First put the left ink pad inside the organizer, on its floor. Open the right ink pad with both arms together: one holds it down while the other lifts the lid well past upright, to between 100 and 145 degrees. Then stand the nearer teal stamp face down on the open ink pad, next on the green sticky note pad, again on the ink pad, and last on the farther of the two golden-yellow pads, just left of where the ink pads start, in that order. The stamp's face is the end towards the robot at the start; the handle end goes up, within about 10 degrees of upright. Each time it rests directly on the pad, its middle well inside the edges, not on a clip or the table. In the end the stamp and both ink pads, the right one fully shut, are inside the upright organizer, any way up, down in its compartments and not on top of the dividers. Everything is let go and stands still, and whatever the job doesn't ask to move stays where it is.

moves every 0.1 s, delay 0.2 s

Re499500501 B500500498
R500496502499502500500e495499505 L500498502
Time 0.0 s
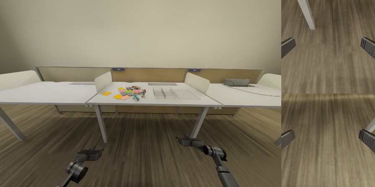C524 R601678390502566575600501497092e602639261 L400697372498569572600503500092e397642245 E500524

R499493503497504500500e491498511 L500499502
R499490503496506501500e487497516
R500487503495508501500e484496520
R501483502494511501500e480493524
R504478500493514501500e477491527
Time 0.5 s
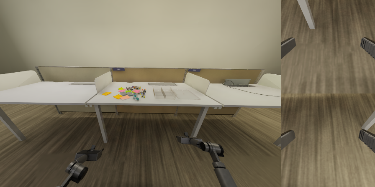C524 R601676390507570571600500490092e598638266 L400697372498570572600503500092e397642245 E500524

R506474496493516501500e475488529
R508471492493519501500e474486529
R509467486493522502500e473483530
R508463480494525503500e472480529
R506462473494527504500e471478527
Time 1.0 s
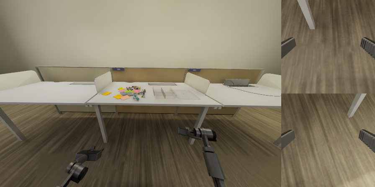C524 R604664387526579555592498461092e585632280 L400697372498570572600503500092e397642245 E500524

R503461468495528505500e472477525
R498461465497529506500e473476522
R493464460497529506500e474476518
R488466459497528507500e476476516
R485470460498526507500e478477513
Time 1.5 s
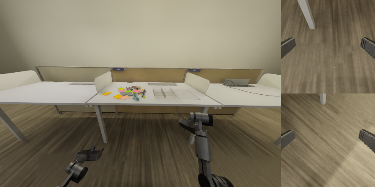C524 R606643370542586529560498420092e571620293 L400697372498570572600503500092e397642245 E500524

R483473463498524507500e480479510
R482478467499521507500e483481508
R484483473499517505500e487486505
R487488480499512504500e490489504
R491493489500507503500e494494502
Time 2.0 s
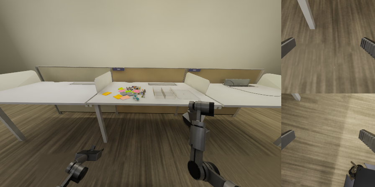C524 R599629351540591507519500402092e561609300 L400697372498570572600503500092e397642245 E500524

R496498496500503502500e498498501
hold
hold
hold
hold
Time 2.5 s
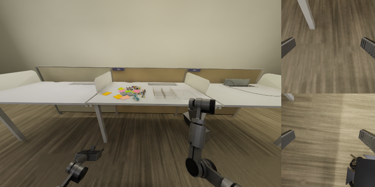C524 R596626347538592504510500401092e559607301 L400697372498570572600503500092e397642246 E500524

L502501502e501500503
L506502507498499498500e503500511
L512504514495499496500e505500523
L520504521494499495500e507498534
L526502526492499494500e509495542
L531498529491500493500e511491551
L537492532490500493500e512485557
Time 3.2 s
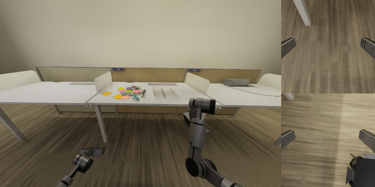C524 R596626346538593503510500400092e559607301 L406700378501575566600497501092e399640257 E500524

L541485533488501494500e513478563
L542476530487502495500e515471565
L542466527486502496500e515463564
L541457522486503497500e516455562
L537449516486504499500e516449556
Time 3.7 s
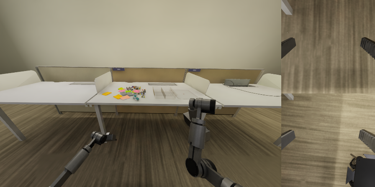C524 R596626346538593503510500400092e559607301 L427693393511588546599487502092e407629287 E500524

L531442509487504501500e516444550
L525437502487503502500e515441543
L519435496488502504500e515439536
L512434492489502505500e514440528
L507437488490502505500e513442521
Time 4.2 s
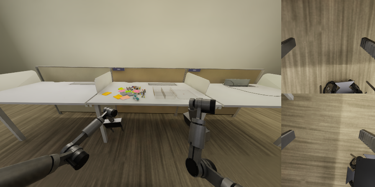C524 R596626347538593503510500400092e559607301 L445665397512597520599488499092e415601314 E500524

L504441486492501505500e511447514
L501448485493501505500e509454509
L499457487494500504500e508461506
L499468490496500503500e506471503
L500482494e503484501
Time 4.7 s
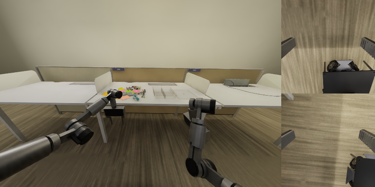C524 R596626347538593503510500400092e559606301 L447635389503600502600497498092e421574324 E500524

L500493498e502494500
Re500502503 L499498499
Re500505504
R500505501
R500502500
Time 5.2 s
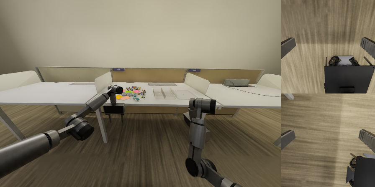C524 R597630345537593503509500400092e560610300 L448632386500600500600500498092e424572323 E500524

hold
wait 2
R500494500 L501494500
R500488500 L500488500
R500486500 L500486500
R500486500 L500486500
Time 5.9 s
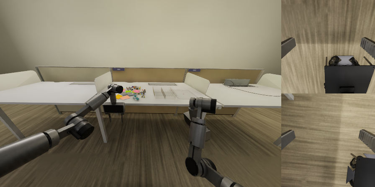C524 R595624346537593504510500400092e559605301 L447626387500600500600500498092e423567324 E500524

R500487500 L500486500e502483500
R500487500 L500486500
R500484500e493482498 L500485500
R500488500e492486498 L500489500
R499488500500500500495e498485495 L500488501499499501494e501479500
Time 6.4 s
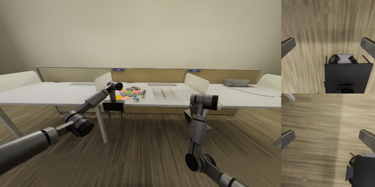C524 R597622345537593504509500400092e560605302 L448624386501600500600499497092e425566324 E500524

R500485500500500500495 L500484501499499500494
R500484500 L500484500
R500484500e499484500 L500484500e501485500
R501486500 L500486500
R500484500 L500484500
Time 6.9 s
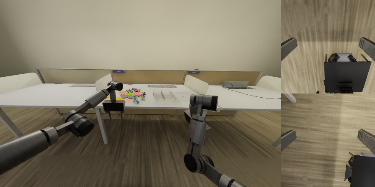C524 R598625340537593504510500400089e560606296 L450627380501600499600499498088e426567318 E500524

R500485500 L500485501
R501486500 L500486501
R500487500 L500487500
R500487500 L500487500
R500485500 L500484500
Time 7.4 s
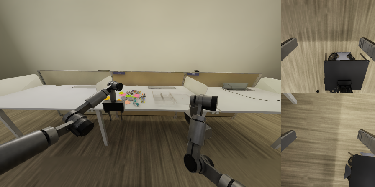C524 R597619337538593503509500400088e558601293 L449621378501600499600499498087e425561315 E500524

R500485500 L500485500
R500483500 L500484500
R500485500 L500484500
R500486500 L500485501
R500487500 L500487501
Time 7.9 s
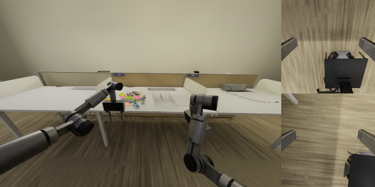C523 R597619340537593503509500400088e558600297 L449620382501600499600499497087e425561320 E500524

R500487500500500500493 L500487500500500500493
R500486500500500500493 L501487500500500500493
R500484500 L500484500
R500485500 L500486500
R500484500 L500484500
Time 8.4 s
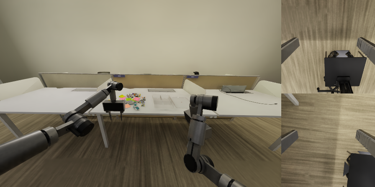C524 R595619344537593504510500400083e556601300 L446621384501600499600499499082e423562322 E500524

R501485500e496484498 L500486500e501484500
R500484500 L500484500
R500488500 L500487500
R500488500 L499489500e501485500
R500485500 L500485501
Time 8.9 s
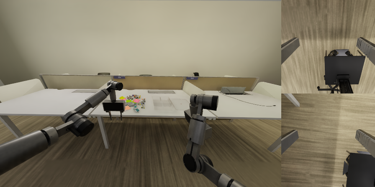C524 R600618340537593504510500400083e560599296 L451620379501600499600499499081e428561317 E500524

R500484500 L500484500
R500485500 L500485500
R500484500 L500484500
R500485500 L500484500
R500486500 L500486500
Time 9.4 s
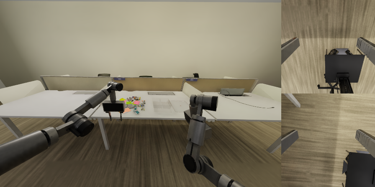C524 R597619344537593504510500401083e558600300 L448621384500600499600500499081e426561321 E500524

R500487500 L501487501
R500488500500500500494 L500489501500500501493e500483500
R500485499500500500494 L499485500500500501493
R500484500 L500484500
R500485500 L500486500
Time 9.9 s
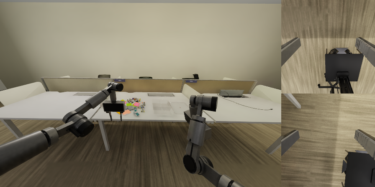C524 R598621344537593503509500400079e558601299 L450622385500600500600500498077e427563322 E500524

R500484500 L500484500
R501486500 L500485500e500483500
R500484500 L500483500
R500487500 L500487500
R500494500 L500495501e500492500
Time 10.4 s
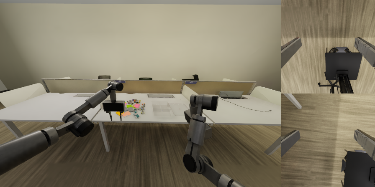C524 R596618342537593503509500400078e556599298 L448620383500600500600500498075e424561320 E500524

R500497500 L500497501
hold
hold
E500668
E500668
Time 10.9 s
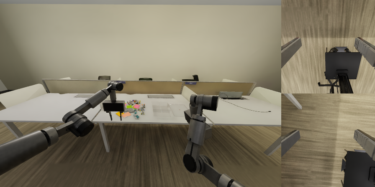C524 R597620340537593503509500400078e557602297 L449622382500600500600500498075e425563319 E500528

E500622
E500551
E500510
hold
hold
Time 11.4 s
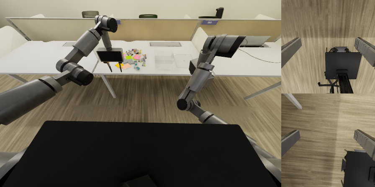C558 R597612332537593503509500400078e557593288 L449614373500600500600500498075e425555311 E500558

B505501500
B509502500
B514504500
B517505500
B518506501
B518506501
B518506501
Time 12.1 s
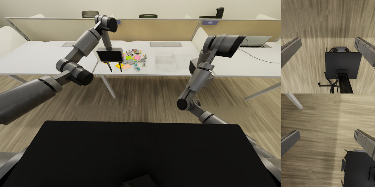C558 R593614338537593504510500401078e553595294 L444616378500600500600500499075e421556315 E500558

B518505500
B518505500
B518505500
B517506501
B517506501
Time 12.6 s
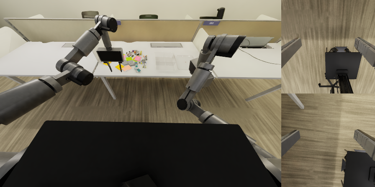C557 R595614340537593503509500400078e555595297 L447616382500600500600500498075e423557320 E500558

B517506501
B518505501
B518505500
B518505500
B518506501
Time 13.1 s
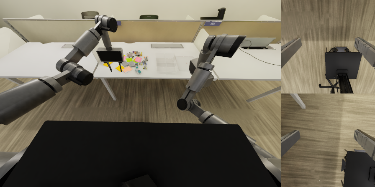C557 R597611338537593503509500400078e556592294 L449613379500600500600500498075e425553317 E500558

B518506501
B518506500
B518506500
B518505501
B517505501
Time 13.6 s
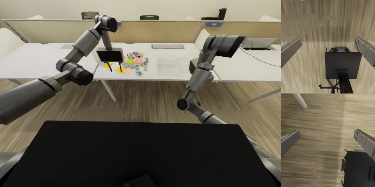C557 R596611338537593503508500400078e556592294 L448613380500600500600500498075e424553318 E500558

B517505501
B517506501
B518506500
B518506500
B518506501
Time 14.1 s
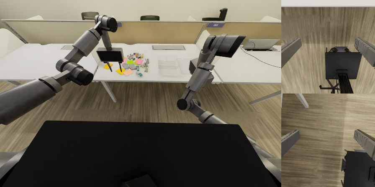C558 R595609337537593504511500401078e556590292 L446611376500600500600500500075e424552313 E500558

B518505501
B518505501
B518505501
B518506501
B518506501
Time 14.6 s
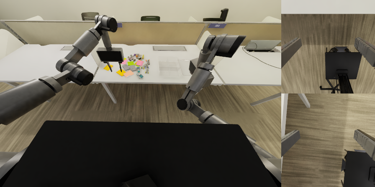C557 R596611339537593503510500400078e556592295 L448613380500600500600500499075e424554317 E500558

B518506500
B518505500
B517505501
B517505501
B517506501
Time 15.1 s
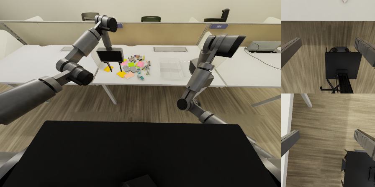C558 R597615335537593503509500400078e557596291 L448617376500600500600500499075e425557313 E500558

B518506501
B518506500
B518506501
B518505501
B518505501
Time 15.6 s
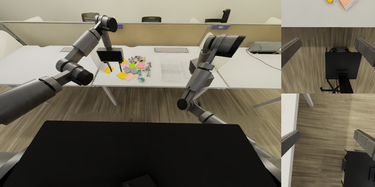C557 R603615338537593503509500400078e563596295 L455617380500600500600500498075e431558318 E500558

B518505501
B518506500
B518506500
B517506501
B517506501
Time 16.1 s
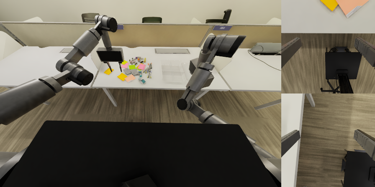C557 R599612340537593504510500400078e558594296 L450614381500600500600500499075e427555318 E500558

B517505501
B518505501
B518505501
B518506501
B518506500
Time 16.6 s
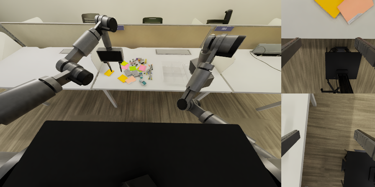C557 R595611339537593503508500400078e555593296 L447613381500600500600500497075e423554319 E500558

B518506500
B518505501
B518505501
B518505501
B518506501
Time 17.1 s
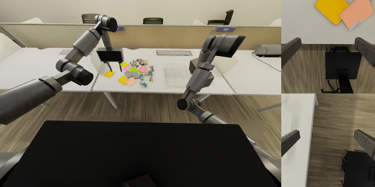C557 R595612337537593503509500400078e555594293 L446614378500600500600500498075e423555316 E500558

B518506501
B517506501
B517506501
B517505500
B518505500
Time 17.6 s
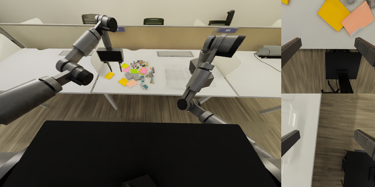C558 R599613340537593504510500400078e559594296 L450615380500600500600500499075e427555318 E500558

B518505501
B518506501
B518506501
B518506501
B518506501
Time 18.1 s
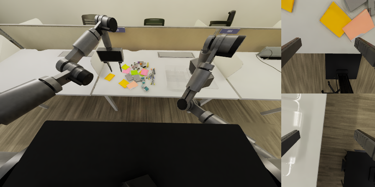C557 R599611341537593503509500400078e559592297 L451613382500600500600500498075e427553320 E500558

B518505501
B518505500
B518505500
B517506501
B517506501
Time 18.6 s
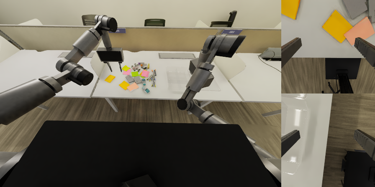C558 R597611336537593504510500401078e558592292 L449613376500600500600500499075e426553313 E500558

B517506501
B518506501
B518505501
B518505500
B518505501
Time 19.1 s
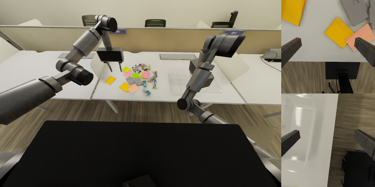C557 R598610337537593503508500400078e557591294 L450612380500600500600500497075e426552318 E500558

B518506501
B518506501
B518506501
B518506500
B517505500
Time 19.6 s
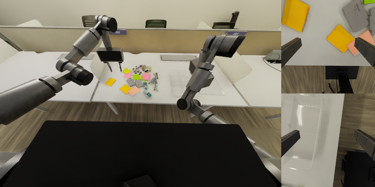C557 R598611338537593503508500400078e558592295 L450613381500600500600500497075e426553319 E500558

B517505501
B517505501
B518506501
B518506501
B518506501
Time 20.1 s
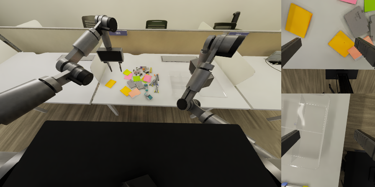C556 R595610341537593504511500401078e555591297 L446612379500600500600500500075e423553317 E500558

B518506500
B518505500
B518505501
B518505501
B518506501
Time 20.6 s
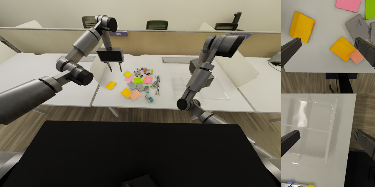C557 R596612337537593503509500400078e556593293 L448614379500600500600500498075e424554316 E500558

B518506501
B518506500
B518505500
B517505501
B517505501
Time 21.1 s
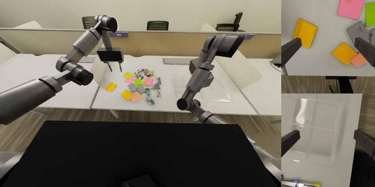C557 R598615338537593503509500400078e558596295 L450617380500600500600500498075e426558317 E500558

B517506501
B518506501
B518506501
B513504501
B508503500
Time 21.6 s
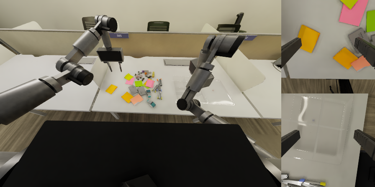C558 R599616333537593503509500400078e559597289 L451618374500600500600500498075e427558312 E500558

hold
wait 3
B506502500
B511503500
B516504500
B518504500
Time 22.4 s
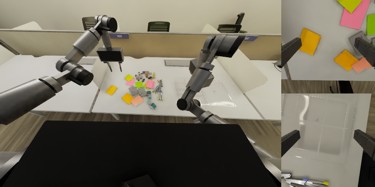C557 R599613336537593504510500400078e559594292 L450615377500600500600500499075e427556314 E500558

B519504500
B518504500
B518504500
B518504500
B518504500
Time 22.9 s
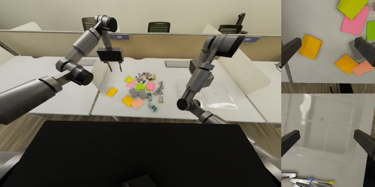C557 R598612339537593503509500400078e558593295 L450614381500600500600500498075e426554319 E500558

B518504500
B518505500
B518505500
B518505500
B518504500
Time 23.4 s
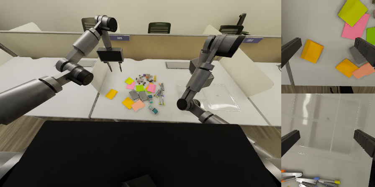C558 R597610339537593503509500400078e557591295 L449612380500600500600500498075e425553318 E500558

B518504500
B518504500
B518504500
B518504500
B518504500
